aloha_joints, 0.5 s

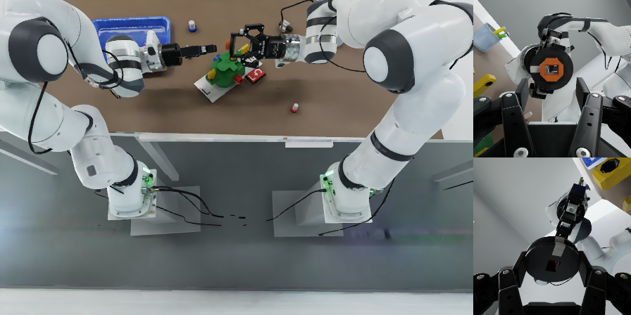R joints 52 8 -30 -144 113 88 -25, 364 25 209, -8 98 16, -61 8 -79, 65. L joints -71 -8 57 -158 -104 94 104, 358 88 198, 8 -98 15, -61 7 79, 56. Camera -281 14 1001, 31 -1 -95, 1 -100 1
[-1.243, -0.137, 0.992, -2.755, -1.819, 1.638, 1.811, 0.64, 0.914, 0.134, -0.517, -2.508, 1.979, 1.538, -0.433, 0.73]

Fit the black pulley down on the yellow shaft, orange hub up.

[-1.288, -0.139, 0.955, -2.736, -1.901, 1.683, 1.792, 0.63, 0.912, 0.134, -0.517, -2.506, 1.970, 1.537, -0.433, 0.28]
